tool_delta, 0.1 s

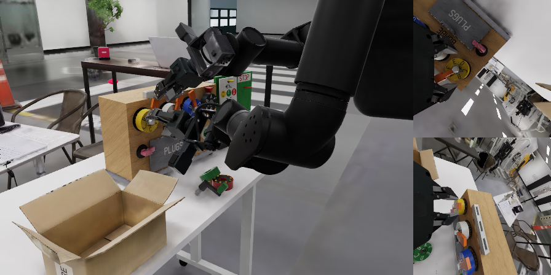R -119 207 944, -69 66 28, 61 35 71, 34. L -142 285 929, -80 8 60, -45 -74 -50, 75. Camera 500, 0 33 94, 100 0 0

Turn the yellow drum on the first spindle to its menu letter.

R500500513500500500501 L497502515500500500501
